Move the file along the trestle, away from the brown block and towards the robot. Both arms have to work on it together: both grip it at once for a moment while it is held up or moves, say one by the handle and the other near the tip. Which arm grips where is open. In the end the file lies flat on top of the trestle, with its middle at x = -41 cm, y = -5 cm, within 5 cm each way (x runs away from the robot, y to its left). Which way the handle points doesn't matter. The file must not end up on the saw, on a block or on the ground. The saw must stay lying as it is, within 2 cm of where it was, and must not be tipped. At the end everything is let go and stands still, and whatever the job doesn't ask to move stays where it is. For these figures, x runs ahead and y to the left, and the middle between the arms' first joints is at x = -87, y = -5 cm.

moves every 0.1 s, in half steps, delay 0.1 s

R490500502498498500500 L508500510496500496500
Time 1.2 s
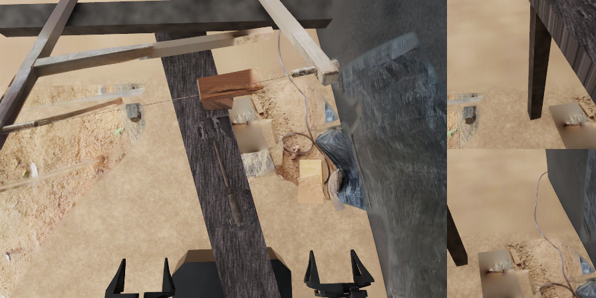C586 R574670197498539592600499503099e589678081 L458667192497537593600501503099e452678076

R476500503496496500500 L515498521494500492500
R451498510492492500492 L530494545491500482491
R431494517490490500492 L545492566487500471491
R445492515494492500500 L539488556493500480495
R445498513492492500494 L540492552493502482493
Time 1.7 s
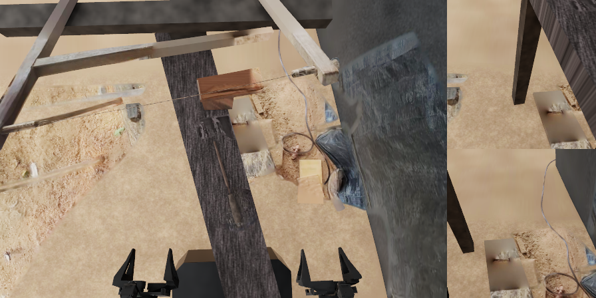C586 R564670199494545589600499508091e586679086 L464667200502546589599488504090e457678086

R443506513488492497494 L542504554485500477493
R443498515494492500500 L540498552489500479500
R443496515492490500494 L543486558491502478493e513488573
R439504511486490497494 L543500556485502473493e507484574
R447498516492492500500 L536498554489502483500
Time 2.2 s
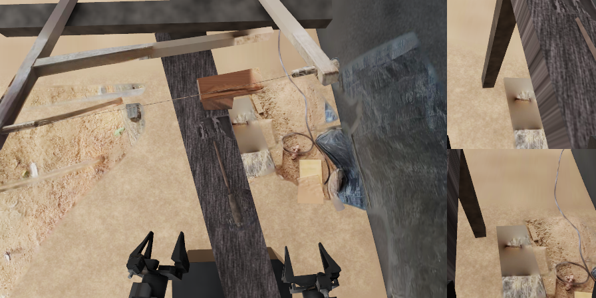C586 R555671200491554584599498512080e581679093 L472669208512556582595471507078e462677099

R439496515492490502494e490496542 L536492554489500483492
R439506513488490497494e496494548 L549500556483502475492
R445500513492490496500 L544496552489502479500e503478562
R449500514492492498494 L535492556489500479493e495474564
R439504513488490497494 L536504554485502481493
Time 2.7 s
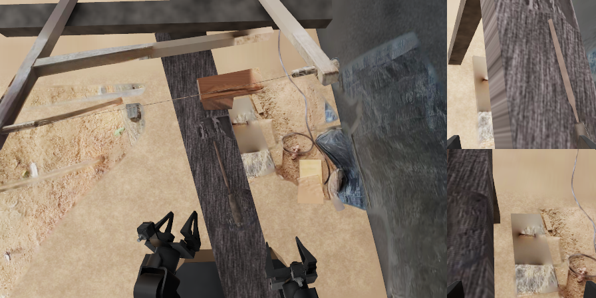C586 R542671203486561578598498519071e577678102 L482669220523562574588454511067e466673115

R441500513490490500500e490490544 L528500551489500483500
R445498515492492500493e496488548 L540492552489500479493
R449504512490490496493 L538500550485498477493e503466560
R455506512490492496500 L536498552485500479500e493462560
R457502510492494498496 L526496543490502490494
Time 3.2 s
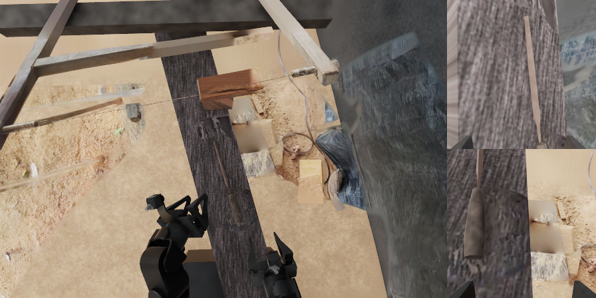C586 R530671205482568571597499525059e574676111 L491670231536566566579441517054e468667127

R458500508494494500495e498488536 L514498535490500490494
R466502508496494500500e510486537 L517502527490500490500
R478502509498492496500 L515496527494498490500e489478530
R492506506496496496500 L517492523496498492500e487478527
R490506504496496496500 L507494518498502500500
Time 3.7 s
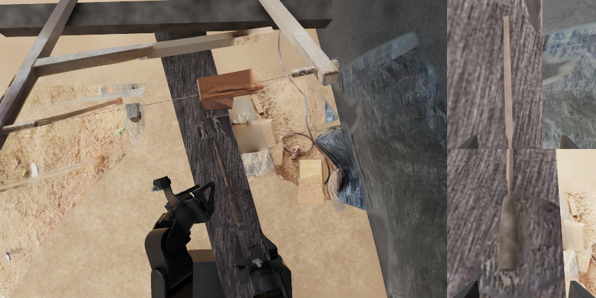C586 R522671206479571567596501528054e572674118 L496670237543567561572434521048e467661135

R486502505e513490525 L499494520498500498500
R484500505496496498500e515488529 L501494520496498496500
R490502508498496496500 L505492520496498494500
R498504508 L505490516e483484519
R498506502 L501492512e481488513
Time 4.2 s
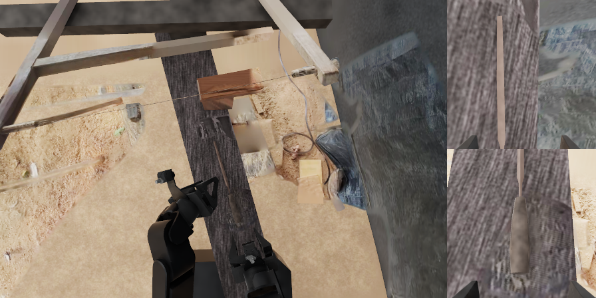C586 R519671207479573565595501530054e572672122 L498670240545567558570433523048e466659138

Re514494511 L494496508
Re514494511 L490494510
R504502504 L494492508
R508502504 L494492508
R506502502 L494492508
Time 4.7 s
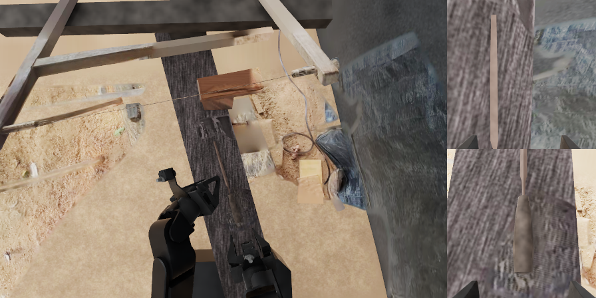C586 R518671207478573564595501530054e573672123 L498670240546567558570432523048e465658139

L496496504
hold
hold
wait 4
R495510512 L500502502
R491520522 L502504502
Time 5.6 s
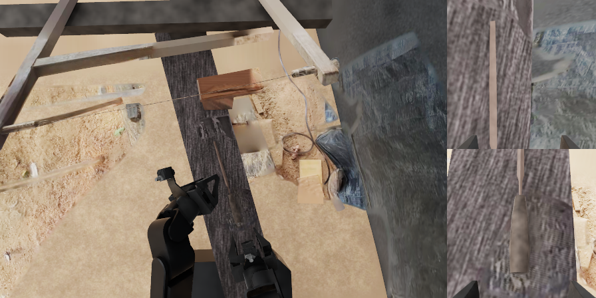C586 R518671207479573565595501530054e574671123 L498669241545567559570433523048e464657140

R484538537498500498495 L506508504
R476550545496500500495e491484532 L508508508
R481536529e495486528 L510506506e488492507
R483536521 L512504507e486490509
R483542525 L508506508
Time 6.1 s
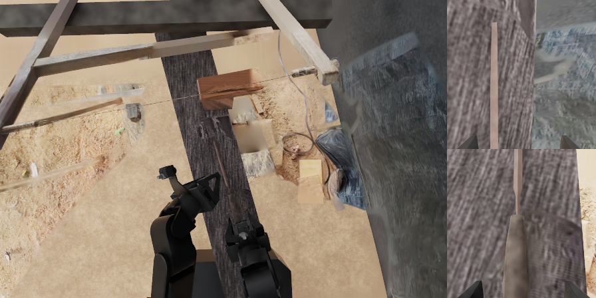C586 R516679216479573565595500530049e574669129 L498671242545567559570433524048e464656141

R483552523 L506510510
R479542515 L514510509500504498500
R482526507e495492514 L516508507
R486516503e501492514 L516508507
R492504502 L516504505
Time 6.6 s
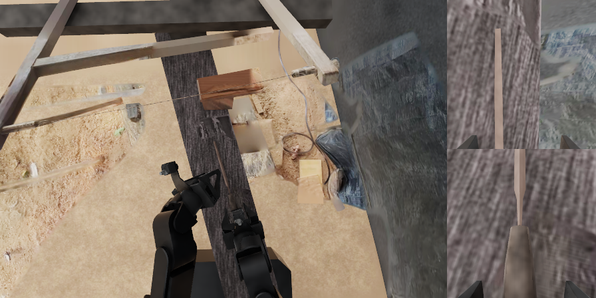C586 R513688220479574564595501530049e572667131 L498674244543568559572434523048e463655142

R502504502 L514502503e490490508
R502502500500502500460 L514496503e490492508
R500502498500502500460 L502498502
R498500498500500500466 L494498502
R496500498500500500481 L496498502
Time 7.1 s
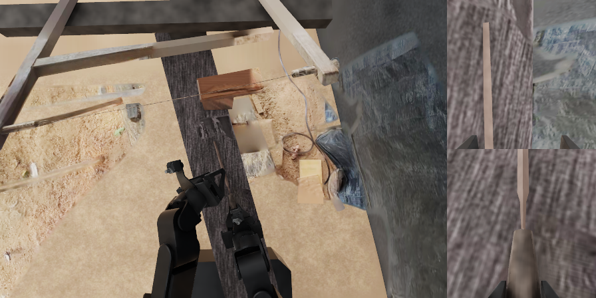C586 R513689221480574564595501530020e572667132 L501674245546567558571433522048e462654143

R498500498500500500481
R496500498500500500481
R498484496
R498468492
R499448484e518494509 L504506508500500498493
R499438480506498502490e522494507 L509514512500500498493
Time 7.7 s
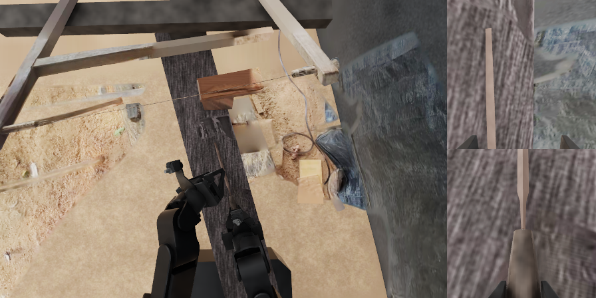C586 R513687219481576563596500529020e573667132 L501674245545567559571433522047e462654143

R503442484508498502490 L514516511
R505456488506500502490 L518520511
R501470486 L525518513e503482516
R505480488 L530516511e503482518
R506484490 L522518507
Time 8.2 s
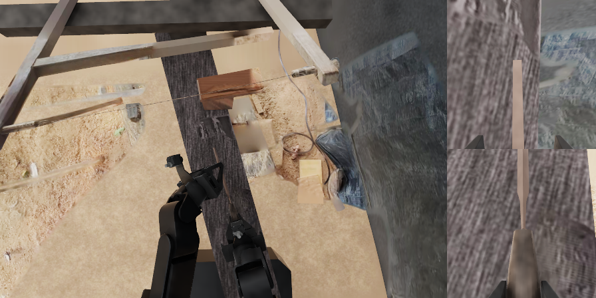C586 R513679216480574564595501530020e575666133 L501678249545567560570432523041e462651146

R504488490 L518516505
R502494490e516498503 L520516503496502498493
R502496494e516496505 L524512503498502498493
R504496498 L530508505
R502490500 L528508501
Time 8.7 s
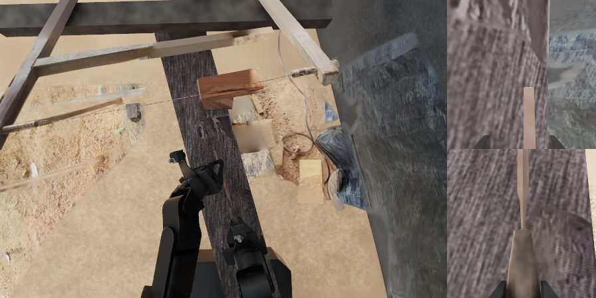C586 R514678214480575563596500530020e577666133 L502681251543568560571434523034e462649148

R500490500 L522506499498502496466e500490508
R500490500 L518502497498502496466e496494506
R502492500 L510500496500504502481
R500494500 L502500498500502502493
R500494500 L500502498500500500494
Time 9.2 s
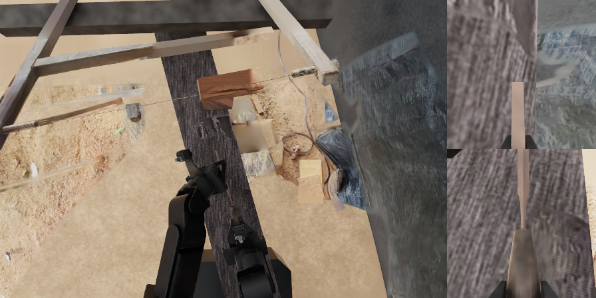C586 R514678214480574564596500529020e577666133 L506682252546567559570432522007e463647149

R500496500 L500502500500500500494
R498496500
R498496500
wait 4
R503498484 L503502484
R505500468 L505504468
R511504444 L513506443
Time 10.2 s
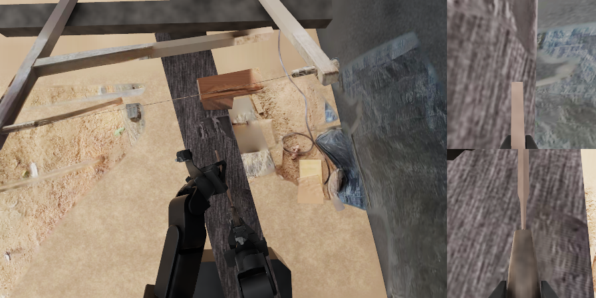C586 R515676213480573565596500529020e578666132 L506680251546567559570432523007e463648148

R512518422 L516520421
R511518426 L513520425
R511510432 L515508431
R513508429 L515500429
R513508431 L513504429e486538447
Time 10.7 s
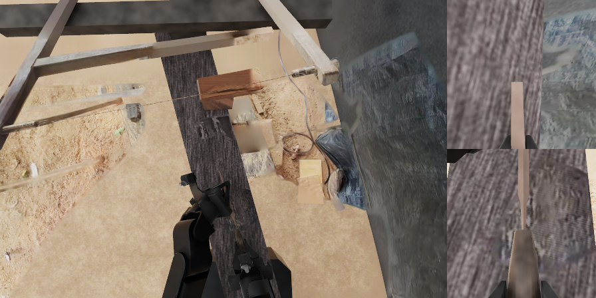C586 R517677198480573565596501529020e582671122 L509681236546567558570432523007e462659137

R513516427 L513514425e485536445
R513512425 L514510423
R511510442 L511506438
R506510458 L508506456
R505508468 L506504466
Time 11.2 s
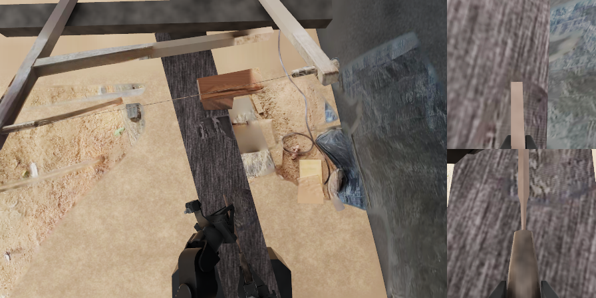C586 R520678183479573565596501529020e587675111 L512683220546567558570432523007e460667126

R505508478 L503502476502500502522
R503512484 L503512482500502502522
R502514492 L500510490498500500517
R502516494 L502508490
R504516494 L504506490
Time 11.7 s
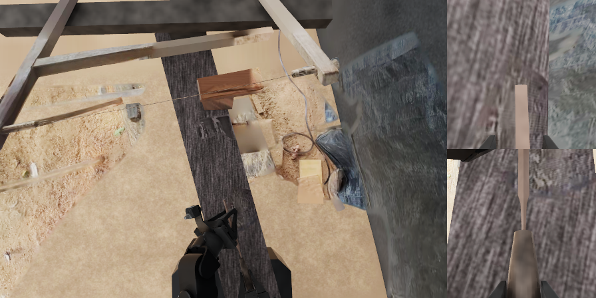C586 R520677181479573565595501530020e587675109 L512682219545567559571433522027e459668124

R504516494 L504506490
R502516496 L504506492
R502526498 L493486482500500500507
R502536500 L481466471502500500507
R504546498 L476452467504502500515
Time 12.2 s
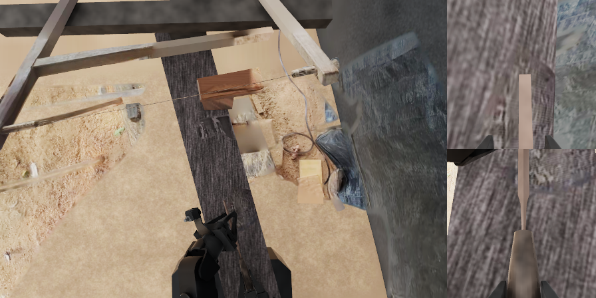C586 R520678180479572566595501530020e587675108 L511682216545568558570433524031e459668123

R504544496494500498490 L471460469504500502512
R502534498494500498490 L479464475504500500507
R502526500 L489472477
R502522500 L489478481
R502518498 L490488490
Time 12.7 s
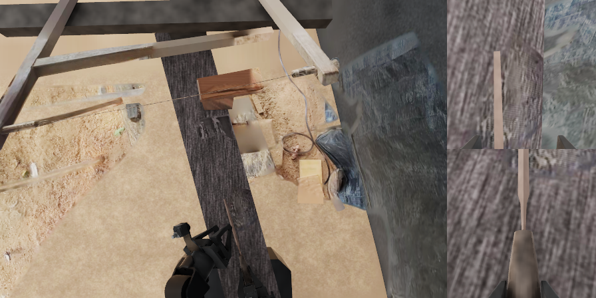C586 R521684180479573565595501530020e588676106 L506674210546567559570432523044e454669120

R502518498 L492492490500502502506
R502516500 L492494490500500502506
R502516498 L490490490
R502516498 L493490488
R502516500 L493492488
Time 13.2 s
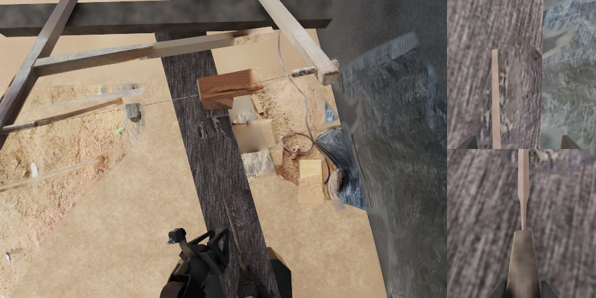C586 R521686180480574565596501530020e588676105 L504671207545567559570433523049e452669120

R504516500 L492492490
R504514498 L496494494
R502512498 L498500496
R502510500
R502510500
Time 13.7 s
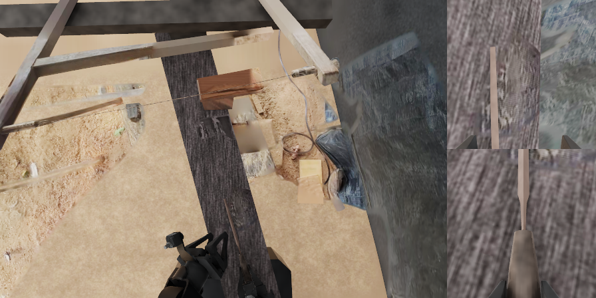C586 R521687180480574565595501530020e588676105 L503669206545567559570432522049e451669119

R502510500
R502510500
R502508500
R502504500
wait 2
R500502498498500500525
R500502498498500500525
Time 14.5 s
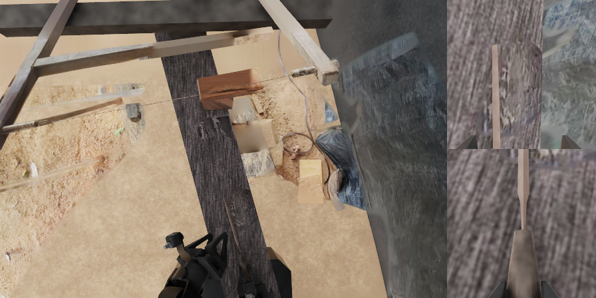C586 R521688180480574564595501530021e588676105 L503670206545567559571433522049e450669119

R500500500500500500522
hold
hold
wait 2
R500472496504500500505
R502446492506500502505
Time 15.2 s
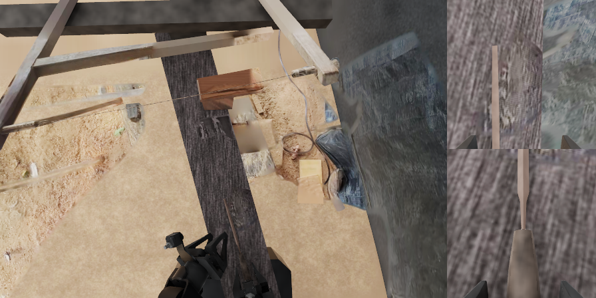C586 R521688180480575563596500530044e589676105 L503670206545567559571433522049e450669119

R507414474514500505508
R512400457518500507506
R506422446512496509507
R506446452510498506500
R505468476508500504500e499504476
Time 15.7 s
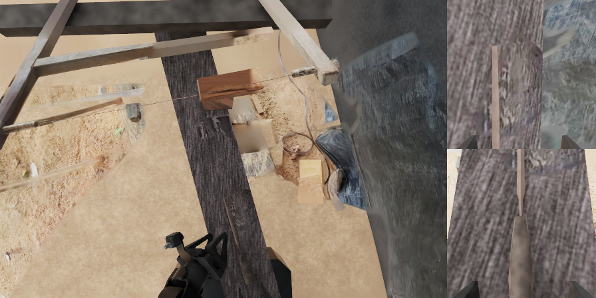C586 R524674172480570568596499529055e590676102 L503670206545567559571433522049e450669119

R499482488e495504486
R498490498
R498486502
R498486502
R496486502
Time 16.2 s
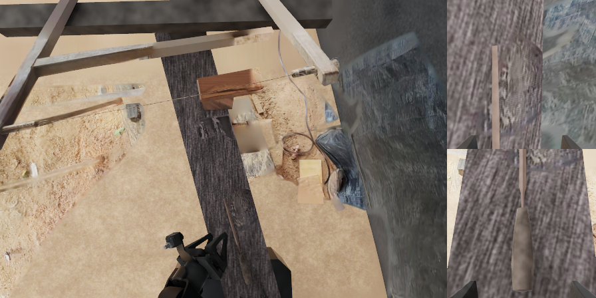C586 R524673169479569569595500530056e591676099 L503670206545567559571433522049e450669119

R498490502
R496492502
R496494502
R498496502
hold
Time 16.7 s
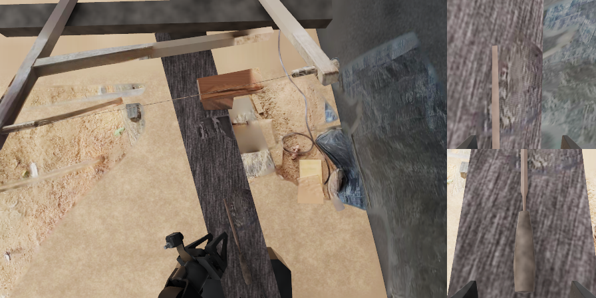C586 R524671169478569569595501530056e590677099 L503670206545567559571433522049e450669119

hold
hold
hold
hold
hold
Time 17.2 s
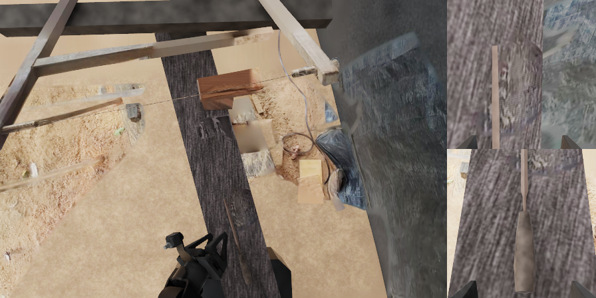C586 R524671169478569569596501530056e590677099 L503670206545567559571433522049e450669119

hold
hold
hold
hold
hold
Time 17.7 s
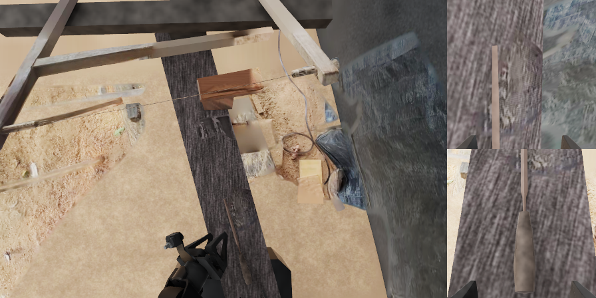C586 R524671169478569569596501530056e590677099 L503670206545567559571433522049e450669119

hold
hold
hold
hold
hold
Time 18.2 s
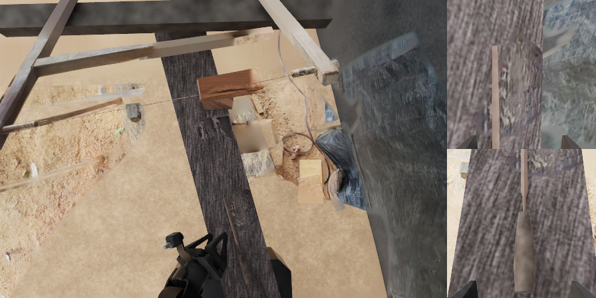C586 R524671169478569569596501530056e590677099 L503670206545567559571433522049e450669119

done
